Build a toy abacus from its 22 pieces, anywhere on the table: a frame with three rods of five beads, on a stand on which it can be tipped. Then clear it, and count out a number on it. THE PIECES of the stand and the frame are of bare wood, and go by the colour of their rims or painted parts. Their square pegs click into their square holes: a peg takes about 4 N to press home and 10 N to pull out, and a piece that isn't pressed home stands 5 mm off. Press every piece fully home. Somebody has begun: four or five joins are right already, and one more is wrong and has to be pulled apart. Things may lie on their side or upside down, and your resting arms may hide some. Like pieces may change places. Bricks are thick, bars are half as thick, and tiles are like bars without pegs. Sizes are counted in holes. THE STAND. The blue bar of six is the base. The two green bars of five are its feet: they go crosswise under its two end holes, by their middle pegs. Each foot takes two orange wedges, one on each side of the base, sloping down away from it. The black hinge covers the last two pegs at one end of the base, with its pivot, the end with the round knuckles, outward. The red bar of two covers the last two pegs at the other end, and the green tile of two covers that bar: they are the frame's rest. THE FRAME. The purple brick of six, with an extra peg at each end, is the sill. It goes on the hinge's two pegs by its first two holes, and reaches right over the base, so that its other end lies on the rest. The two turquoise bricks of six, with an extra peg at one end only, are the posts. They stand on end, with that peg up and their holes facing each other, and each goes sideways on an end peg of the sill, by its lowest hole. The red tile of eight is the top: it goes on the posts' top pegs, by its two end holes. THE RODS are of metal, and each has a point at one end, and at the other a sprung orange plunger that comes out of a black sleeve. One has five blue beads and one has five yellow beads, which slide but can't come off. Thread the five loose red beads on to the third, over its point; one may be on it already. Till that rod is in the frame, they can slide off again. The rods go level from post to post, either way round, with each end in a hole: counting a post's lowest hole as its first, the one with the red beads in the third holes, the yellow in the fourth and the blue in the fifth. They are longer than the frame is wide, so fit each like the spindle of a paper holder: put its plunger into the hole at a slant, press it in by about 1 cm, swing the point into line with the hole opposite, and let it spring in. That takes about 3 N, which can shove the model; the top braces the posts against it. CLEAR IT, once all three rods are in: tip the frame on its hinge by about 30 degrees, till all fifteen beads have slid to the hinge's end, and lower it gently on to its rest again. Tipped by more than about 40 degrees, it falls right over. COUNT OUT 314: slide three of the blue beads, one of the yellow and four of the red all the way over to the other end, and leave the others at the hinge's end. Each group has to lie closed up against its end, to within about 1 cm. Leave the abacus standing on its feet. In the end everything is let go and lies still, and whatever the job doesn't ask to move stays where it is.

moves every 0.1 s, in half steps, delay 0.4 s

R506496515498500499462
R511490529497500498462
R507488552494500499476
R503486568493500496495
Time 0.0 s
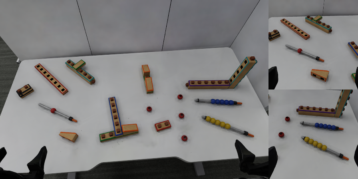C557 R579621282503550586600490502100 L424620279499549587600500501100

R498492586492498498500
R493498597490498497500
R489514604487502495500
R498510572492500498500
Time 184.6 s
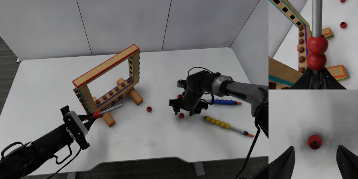C557 R548672326500600500599500486053 L462641312553548569544554428010

R497502505502502501460
R498500503500502500460
R498500503500500500461
R498498503502500501478
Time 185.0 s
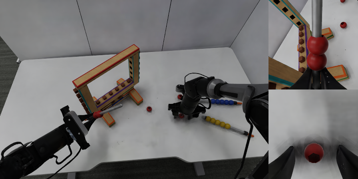C557 R548679326501600499599499486053 L462641312553548569544554428010

R498498503500500500478
R498500503500500500478
hold
hold
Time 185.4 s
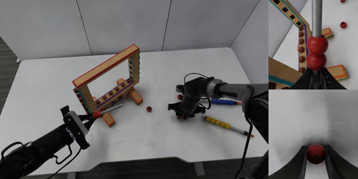C557 R548680326501600499599499485023 L462641312553548569544554428010

hold
hold
R498476499
R497452498
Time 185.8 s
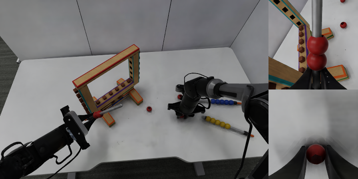C557 R548680326500600499599499485023 L462641312553548569544554428010

R475422500503504506490
R454400500506508515490
R421384497510514526490
R396374489512518536490
R381368479509520544490
R374364470507520548490
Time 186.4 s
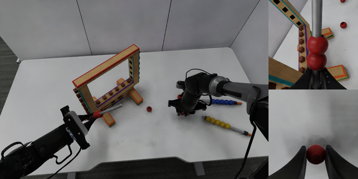C557 R547673328500600501599501484023 L462641312553548569544554428010

R377362458503516552490
R380360448502514554490
R388358437497510554490
R393356428496508553490
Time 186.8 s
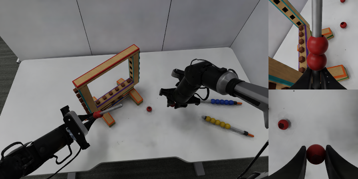C557 R531653328482598509595520476023 L462641312553548569544554428010

R407364425495504550490
R420372423491502548490
R435390429491498541490
R445402435491498536490
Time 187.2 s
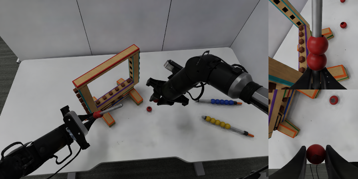C557 R512632321457589513584545469023 L462641312553548569544554428010

R454440451494496527490
R458470465495498518490
R467490481499498511490
R474498492501500507490
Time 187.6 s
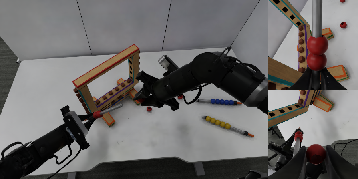C557 R500613311437577512570563465023 L462641312553548569544554428010

R481502496
R485504498
R489504496
R491502495
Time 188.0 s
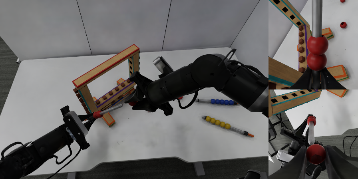C557 R494608306431572509565567465023 L462641312553548569544554428010

R494500494
R493500496
R493500496
R496498495
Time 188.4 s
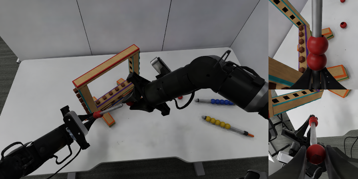C557 R493609306430571510564568465023 L462641312553548569544554428010

hold
hold
hold
hold
R498498499
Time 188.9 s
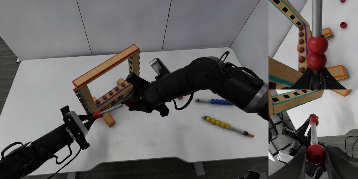C557 R492609306430571509564568464023 L462641312553548569544554428010

R497498498498498499490
R494500499
R492504502500500500490
R490506501
R490506501
R492506502
R494508503
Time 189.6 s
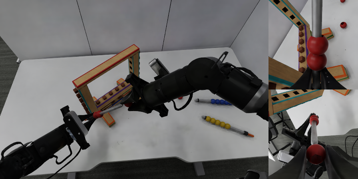C557 R491609305430571509564568464023 L462641312553548569544554428010

R494510503
R494510503
R491512504
R489514503
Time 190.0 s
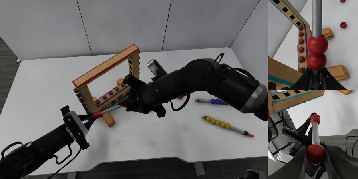C557 R490610305429570509564569465023 L462641312553548569544554428010

R487516502
R487516502
R489514503
R489514503
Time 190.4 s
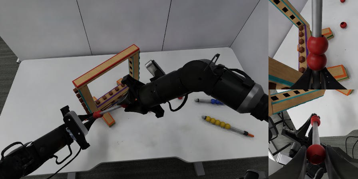C557 R489611306429570509564569465023 L462641312553548569544554428010

R486514504
R487514502
R487514502
R487514502
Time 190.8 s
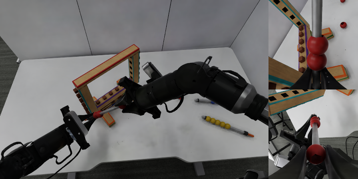C557 R487613306429570509564569465023 L462641312553548569544554428010

R489514503
R494510503
R496506503
hold
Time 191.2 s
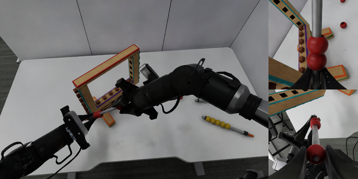C557 R485615306429570509564569465023 L462641312553548569544554428010

hold
hold
R499502502500500500516
R500502500500500500516
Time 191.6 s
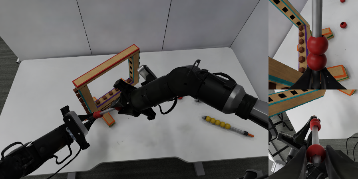C557 R484616306430570509564568464023 L462641312553548569544554428010

R500500500500500500513
hold
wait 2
R519482499
R536464497
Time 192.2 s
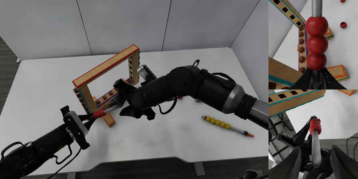C557 R484616306429570509563568464038 L462641312553548569544554428010

R566466510509494492500
R590472523519490483500
R605514550532478468500
R611552567540470454500
R614578578539462446516
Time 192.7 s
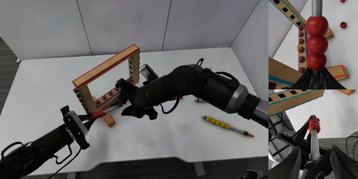C557 R486615306430571509564568464038 L462641312553548569544554428010

R616594584535458442516
R616602588527454440508
R615602590522452441500
R615598590514452443500
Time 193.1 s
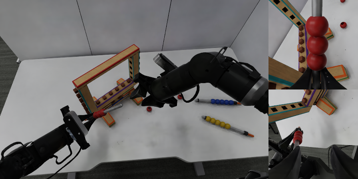C557 R501617314440579513577561483041 L462641312553548569544554428010

R614596592509452448500
R612598586501452450500
R612598582496454454500
R607596567493458459500
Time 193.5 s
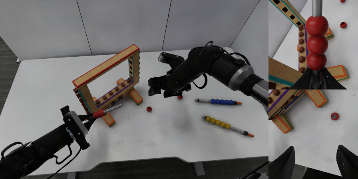C557 R519634329463592514593535512053 L462641312553548569544554428010

R601590557490462465500
R584580543491468472500
R573572534491474479500
R549562519494484485500
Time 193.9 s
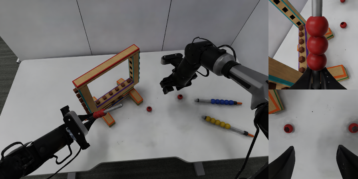C557 R535651343484598508592512537053 L462641312553548569544554428010

R530552512498492492500
R516530509
R511514504
R512504502
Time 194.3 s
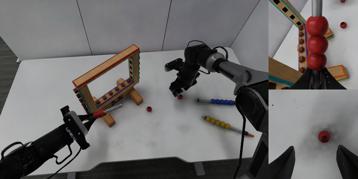C557 R547666349497600500585502553053 L462641312553548569544554428010

R512500502
R513500501
R513500501
R511500501
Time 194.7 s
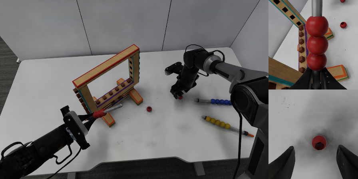C557 R549671350499600500583501556053 L462641312553548569544554428010

R506498501
hold
hold
hold
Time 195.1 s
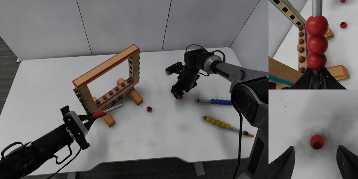C557 R550671350499600500583501555053 L462641312553548569544554428010

R500518500
R500538500
R500550500
R500554500
R499536502
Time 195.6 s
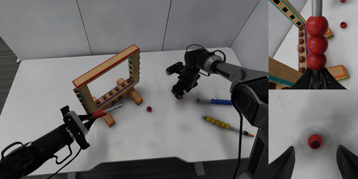C557 R550671350500600500583500555053 L462641312553548569544554428010

R499518502
R499506502500502500460
R499502502500502500460
R499504502500502500462
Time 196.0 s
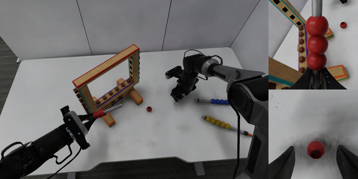C557 R550678350500600500583500556053 L462641312553548569544554428010

R499504502500502500478
R499502502500502500478
R499502502500500500478
hold
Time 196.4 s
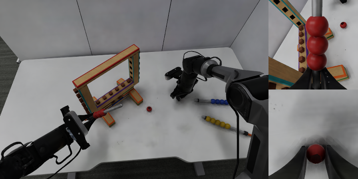C557 R550679350500600500583500555023 L462641312553548569544554428010

hold
hold
hold
hold
